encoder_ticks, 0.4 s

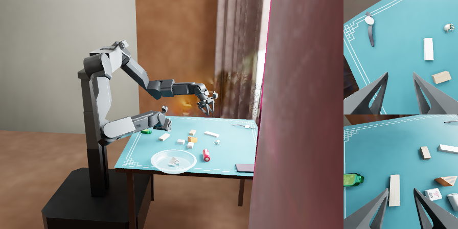R joints -17 32 44 -104 -33 25 47, 342 -54 69, 28 64 -71, 93 -36 5, 55. L joints 42 -16 -22 61 29 -21 -68, 607 174 104, 42 -26 -87, -53 -85 -1, 55. Camera 548 -1832 816, -9 94 -34, 100 10 0
1858,2418,2548,865,1670,2333,2586,55,2524,1865,1796,2746,2377,1811,1272,55

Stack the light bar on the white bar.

1870,2396,2566,885,1698,2332,2565,57,2511,1853,1803,2756,2384,1805,1278,56
